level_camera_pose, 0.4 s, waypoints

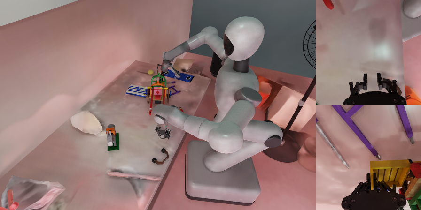R 11 946 1341, -26 97 3, -6 2 -100, 5. L 28 931 773, 2 96 29, 87 12 -48, 22. Camera 1016, 0 66 75, 100 0 0
R503737585474597503494502400005 L507733443502596529587512452022

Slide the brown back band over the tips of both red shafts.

R503737585474597503494502400000 L511740412500600500577500436021
